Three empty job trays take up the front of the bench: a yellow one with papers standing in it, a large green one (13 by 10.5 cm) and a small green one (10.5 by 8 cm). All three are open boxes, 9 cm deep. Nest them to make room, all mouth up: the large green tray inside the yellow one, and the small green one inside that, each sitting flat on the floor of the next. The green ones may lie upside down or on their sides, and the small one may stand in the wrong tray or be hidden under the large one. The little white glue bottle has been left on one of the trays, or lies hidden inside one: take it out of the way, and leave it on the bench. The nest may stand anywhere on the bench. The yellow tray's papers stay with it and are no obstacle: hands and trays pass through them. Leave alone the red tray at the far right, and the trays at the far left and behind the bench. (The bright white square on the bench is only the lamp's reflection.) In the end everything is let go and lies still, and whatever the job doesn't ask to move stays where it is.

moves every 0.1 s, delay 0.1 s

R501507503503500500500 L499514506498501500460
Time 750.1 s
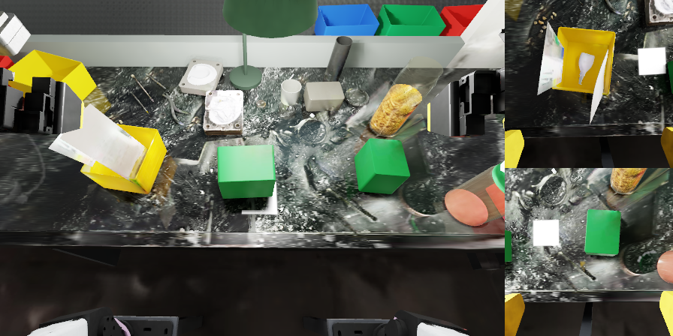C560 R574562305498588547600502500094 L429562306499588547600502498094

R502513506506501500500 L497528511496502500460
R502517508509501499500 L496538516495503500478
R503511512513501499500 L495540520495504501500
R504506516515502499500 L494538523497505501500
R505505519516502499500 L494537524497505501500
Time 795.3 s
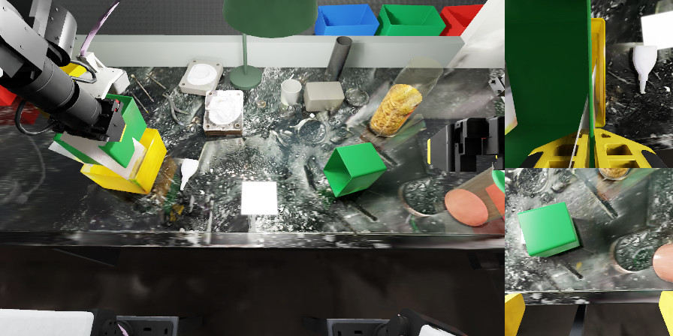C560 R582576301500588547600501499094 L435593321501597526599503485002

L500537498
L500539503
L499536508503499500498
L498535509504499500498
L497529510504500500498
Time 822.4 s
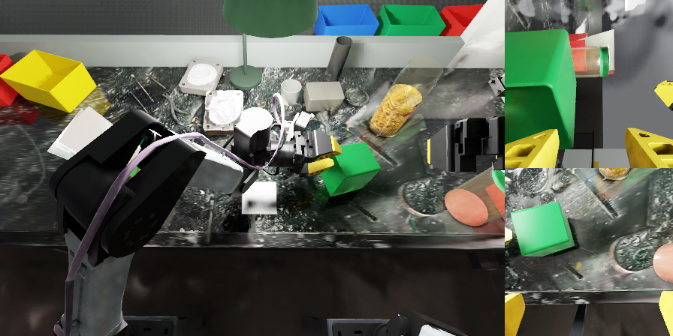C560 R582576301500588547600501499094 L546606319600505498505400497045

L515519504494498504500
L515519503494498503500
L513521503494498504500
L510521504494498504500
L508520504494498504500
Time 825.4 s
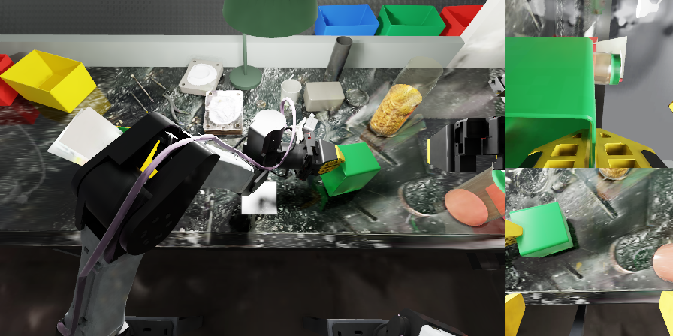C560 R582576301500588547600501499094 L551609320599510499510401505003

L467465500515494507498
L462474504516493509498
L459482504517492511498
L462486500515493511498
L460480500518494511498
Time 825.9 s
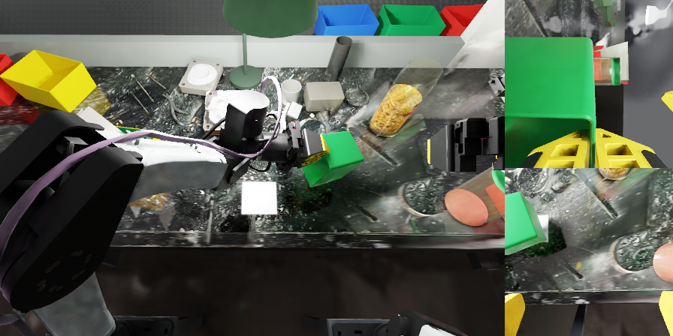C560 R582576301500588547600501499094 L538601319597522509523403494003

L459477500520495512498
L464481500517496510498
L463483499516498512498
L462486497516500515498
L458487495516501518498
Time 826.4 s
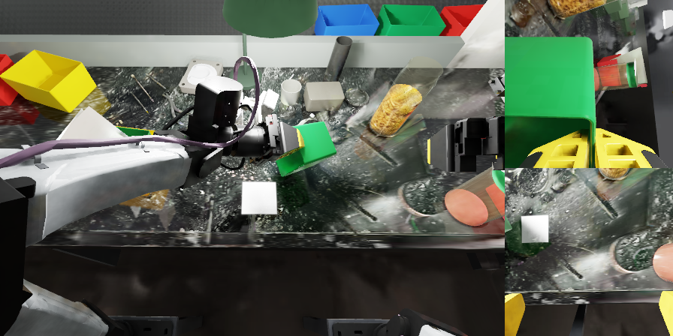C560 R582576301500588547600501499094 L525596320592534519537409480003

L456484494517503518498
L458482494518505519498
L459481495518506520498
L459481494517508521498
L458482492517509523498
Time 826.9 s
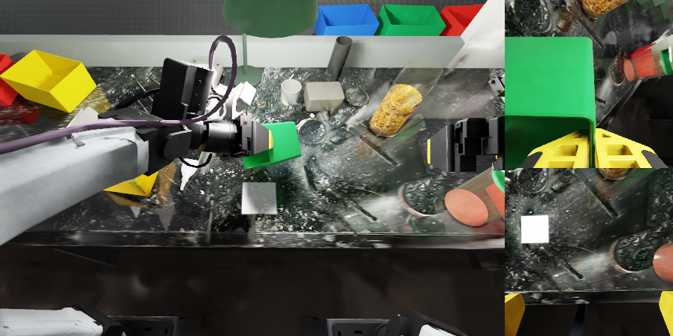C560 R582576301500588547600501499094 L509594319582552524557425466003

L457484492516510524498
L457485491515511525498
L458486492514512525498
L458485492514513525498
L458485493514513526498
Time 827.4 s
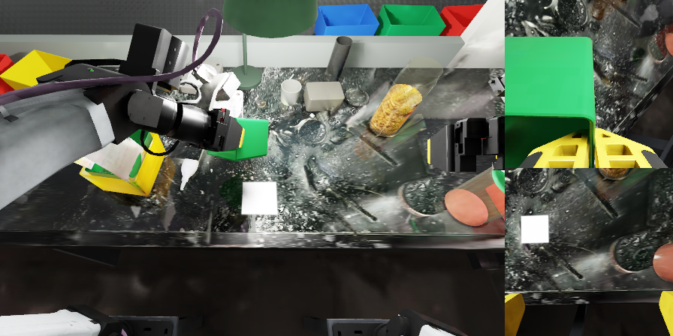C560 R582576301500588547600501499094 L495592319567570525571450450003

L458486494513513526498
L458487494513513526498
L457489495512512526498
L456491494511513526498
L455491493511513526498
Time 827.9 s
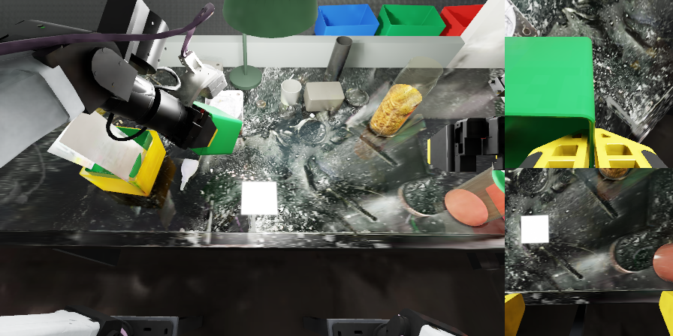C560 R582576301500588547600501499094 L481589319546585527574481435003

L453490493510515526498
L453489493509516525498
L452486494508517524498
L453486495507518524498
L453488494505520523498
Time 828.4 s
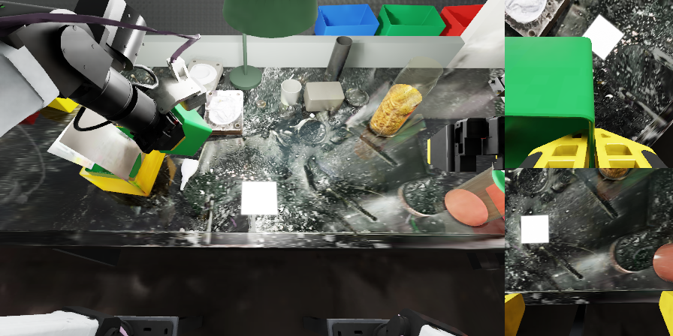C560 R582576301500588547600501499094 L464590318523593528563507423003

L454490494503521523498
L454492494500522522498
L455494494498523522498
L457497495495523520498
L458500495492524519498
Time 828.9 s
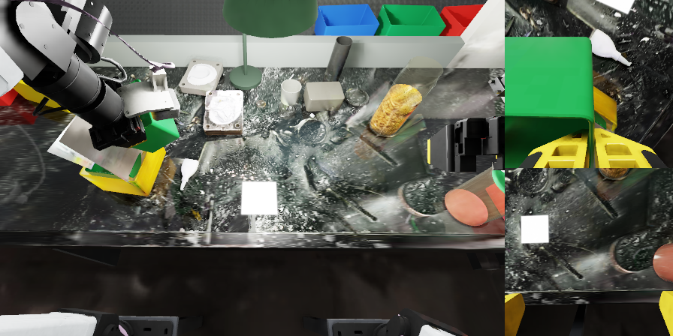C560 R582576301500588547600501499094 L447589318504596526539522411003

L459501495489524518498
L459500494488524518498
L472498493491518513498
L475498492492516511498
L476497491492515510498
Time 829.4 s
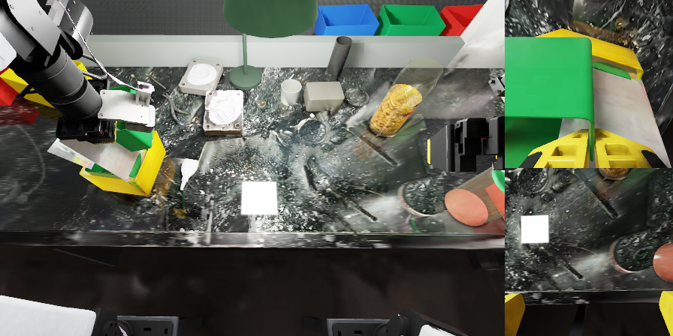C560 R582576301500588547600501499094 L433591319490598516511518402003

L475497493492514510498
L481497493493510508498
L484497493494509507498
L486496493494508506498
L485496493495507505498
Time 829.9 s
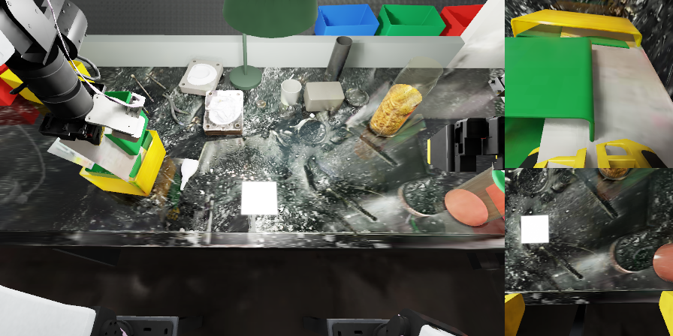C560 R582576301500588547600501499094 L427592319483598512496511401003

L486496493495506505498
L487496493495506505498
L487496493495506505498
L487497493495506505498
L489496493496504503498
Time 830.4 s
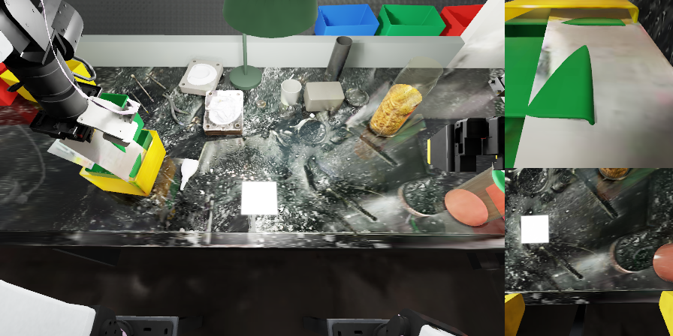C560 R582576301500588547600501499094 L422592319478597509488507401003

L493496493497502502498
L495496493497501501498
L497495494
L497495494
L497495493
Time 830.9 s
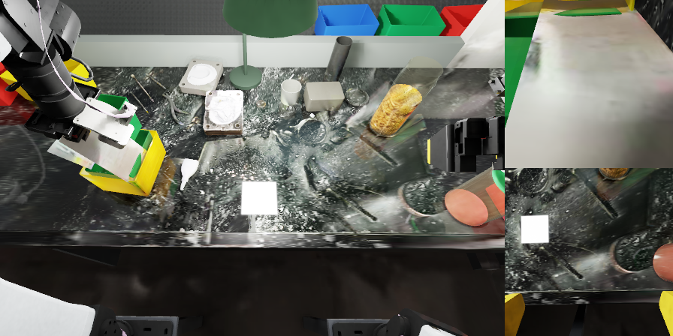C560 R582576301500588547600501499094 L421592319476597509484505401003

L497496493
L498498494
L499498496
L500498498
L500498500
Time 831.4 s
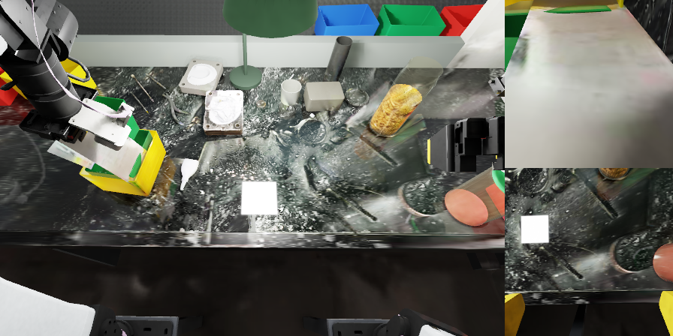C560 R582576301500588547600501499094 L420592318476597506485502401003

L500498500
L500498500
hold
hold
hold
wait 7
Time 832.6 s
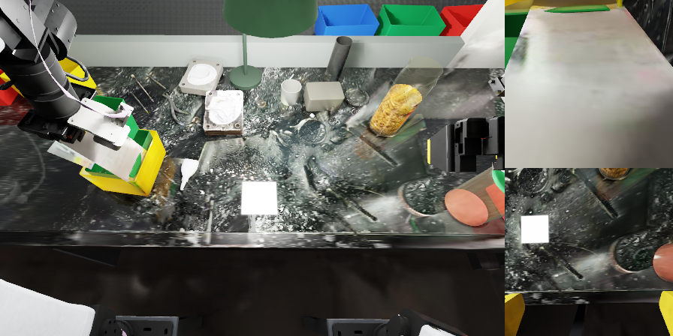C560 R582576301500588547600501499094 L420591317476597506485503401003

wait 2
L502505498501498502498
L503508495501497503498
L504508495501497503498
L503505498
L503512502
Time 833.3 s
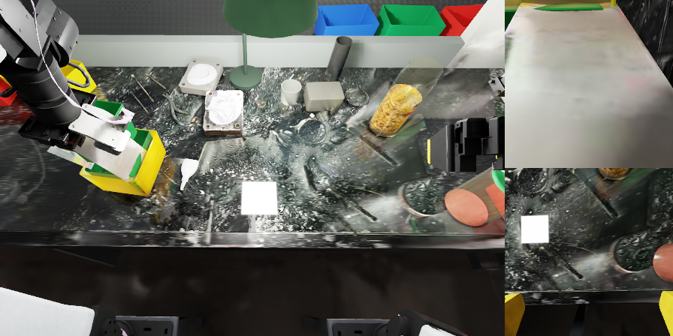C560 R582576301500588547600501499094 L420592315474596506487503401003

L503521501
L503533501
L503539503
L503540507
L503540510503500500498
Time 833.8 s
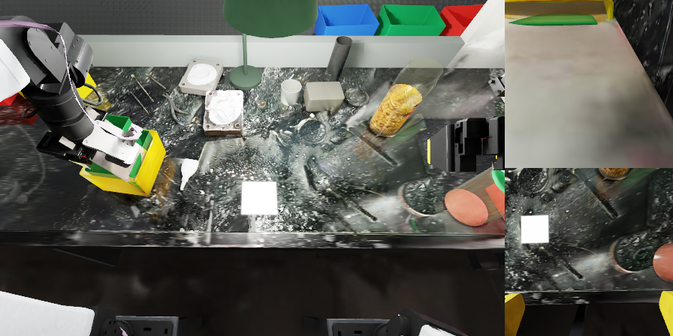C560 R582576301500588547600501499094 L420603314473596504488500401003

L503534512504500500498
L503531512503500500498
L503524510
L504521507
L504517504
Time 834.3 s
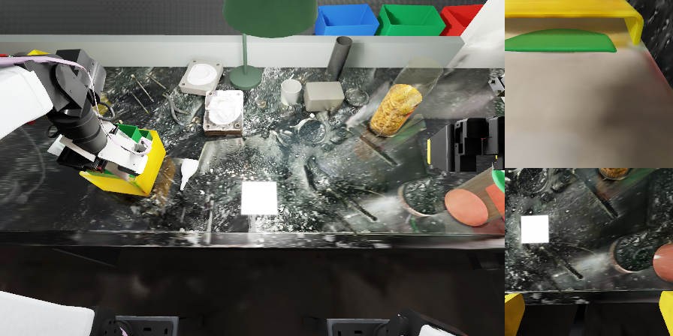C560 R582576301500588547600501499094 L420612316473596508488505401003

L504516502
L504514501
L504514499497500500498
L504514499496500500514
L504514498496500500507
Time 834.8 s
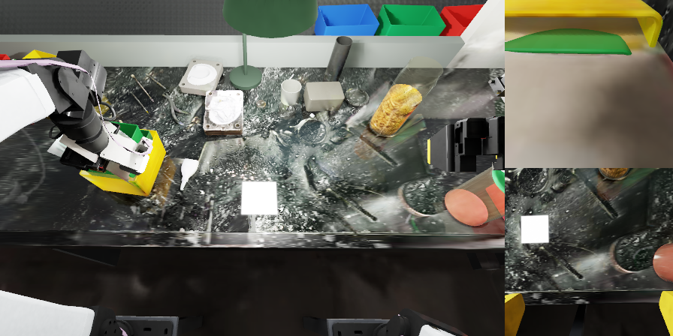C560 R582576301500588547600501499094 L419613317473596510487506401004

L504511499497500500500
L502507498
L501504498
hold
hold
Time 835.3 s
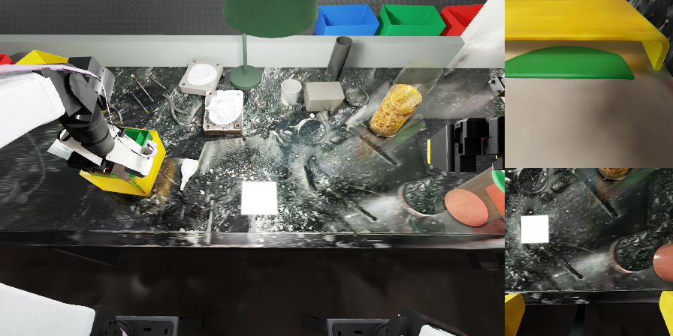C560 R582576301500588547600501499094 L420615317473596507488504401009

L500478499
L500456499
L500448494502492497500
L499453485505485495500
L499469474504479492540
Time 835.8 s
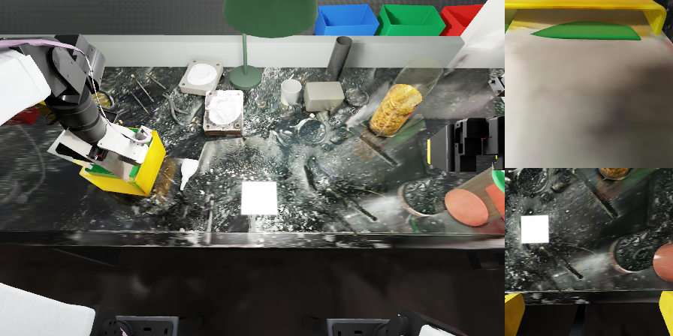C560 R582576301500588547600501499094 L420606319473596509490507401009

L501475473505477491540
L502478479508475489540
L504480484510475488540
L506481488511475487537
L507483490510475486518
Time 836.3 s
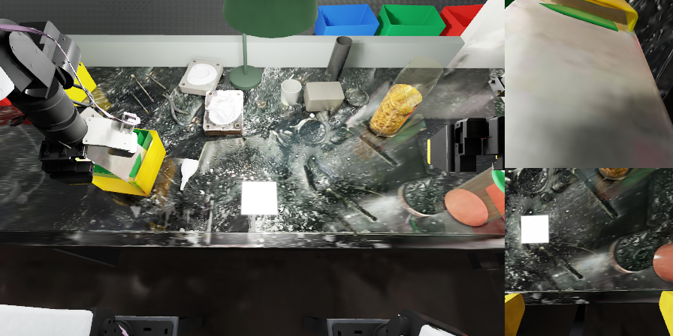C560 R582576301500588547600501499094 L420599312478597510518514403083

L509485491510475485500
L509485492511475485500
L509484493512476485500
L509483494512476486500
L508484497512476486500
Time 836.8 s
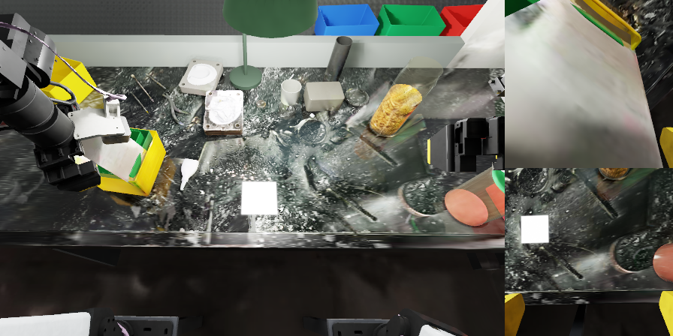C560 R582576301500588547600501499094 L422596310488598515548519414093

L508484498512475486500
L506485498512475485500
L506484499513475485500
L505483501514475486500
L505483502515475486500
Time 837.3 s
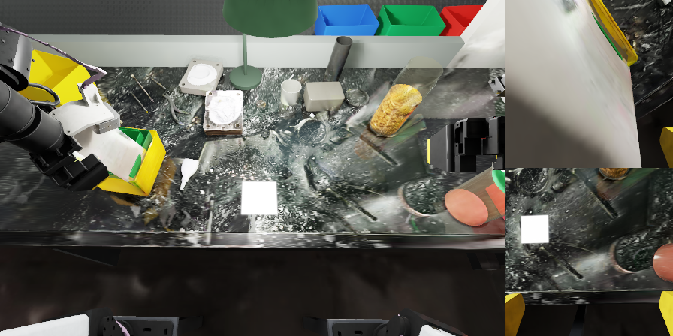C560 R582576301500588547600501499094 L424593308495597522574518435093

L504482503515475486500
L502483503515475487500
L502482504515476487500
L501483505515476487500
L501482505515476487500
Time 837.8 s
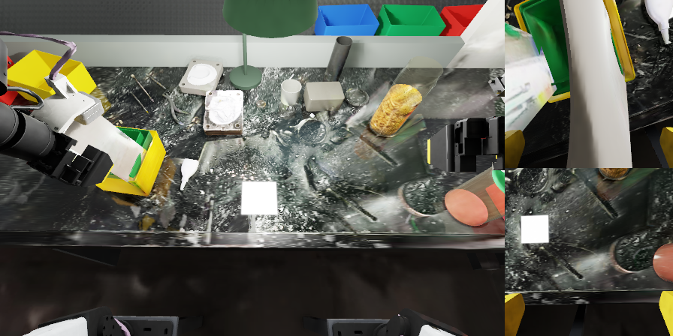C560 R582576301500588547600501499094 L424591307499595532592514462093

L500482505515475487500
L500481505515475487500
L499481506515475487500
L500483506513483490500
L500485506510490494500
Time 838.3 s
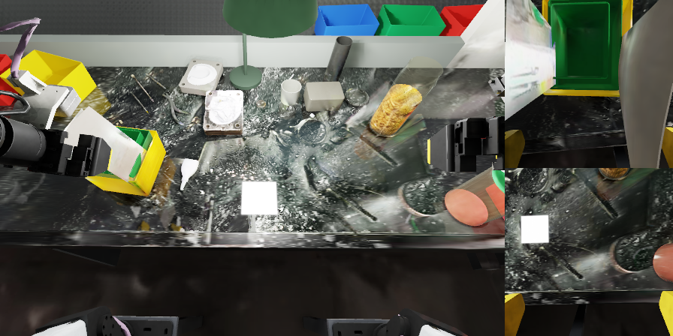C560 R582576301500588547600501499094 L424588307500591542600504492093

L500487506508495496500
L500488506507498498500
L500488506507499499500
L500488506507499499500
L499489504507500499500
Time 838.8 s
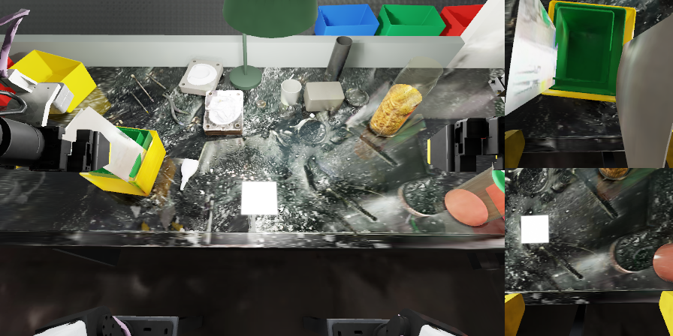C560 R582576301500588547600501499094 L425587307500590545600500499093

L499491503505500500500
L500495502
L501499501
hold
hold
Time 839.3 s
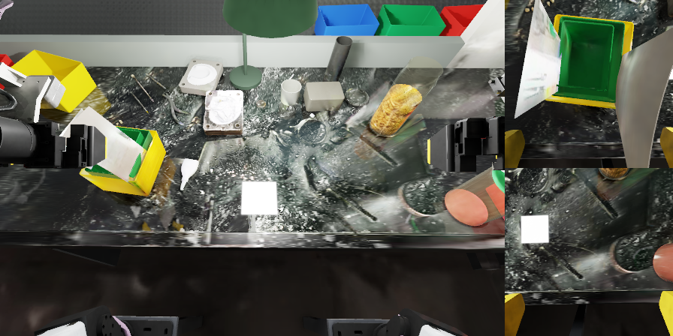C560 R582576301500588547600501499094 L424585308500587549600500500093

hold
L501482493
L502463486
L503446480
L504443474
L504468475495501499500
L503494480492501498500
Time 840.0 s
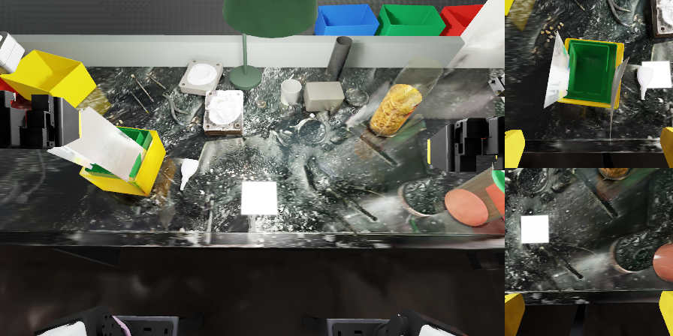C560 R582576301500588547600501499094 L425565306498583556600502500093

L502512486490501497500
L501512490492500498500
L500509494494500499500
L500507495495500499500
L500506497496500499500
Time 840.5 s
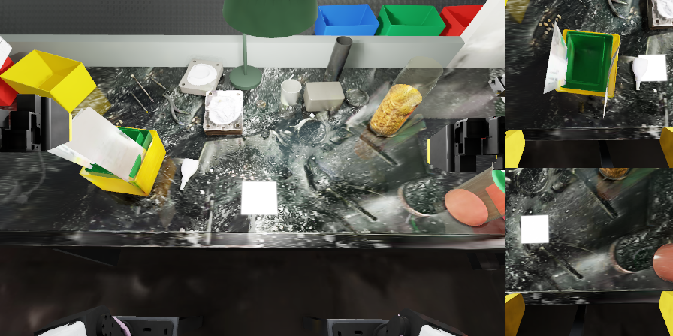C560 R582576301500588547600501499094 L426565302500585552600500500093

L499504498
hold
hold
hold
hold
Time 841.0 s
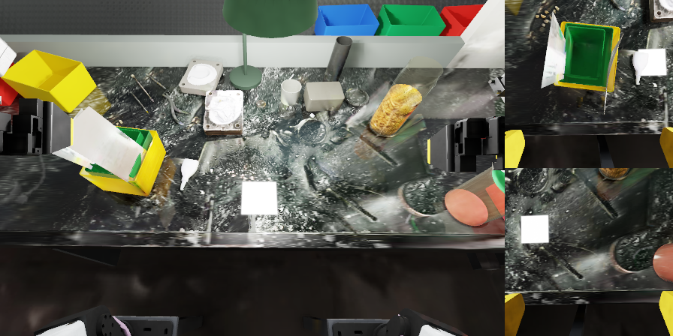C560 R582576301500588547600501499094 L425566301500587549600500500093

hold
hold
hold
hold
hold
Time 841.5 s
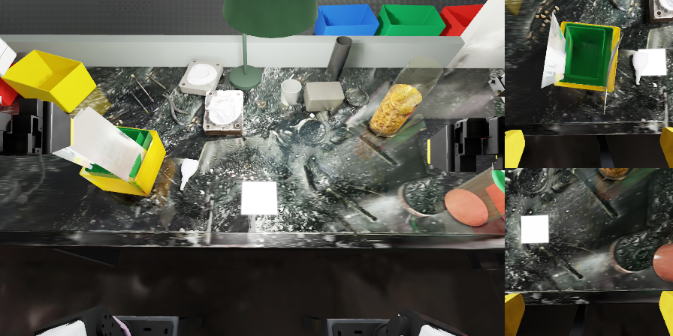C560 R582576301500588547600501499094 L425566301500587549600500500093

hold
hold
hold
hold
hold
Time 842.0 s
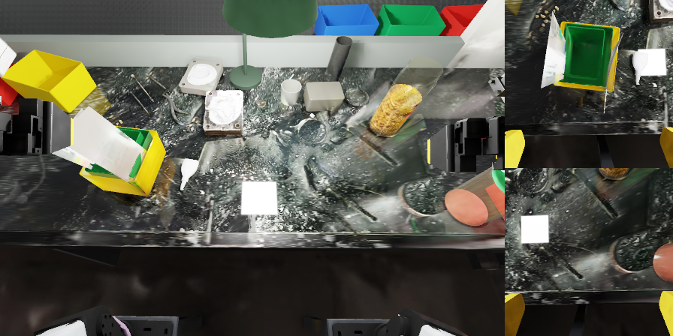C560 R582576301500588547600501499094 L425566301500587549600500500093

done
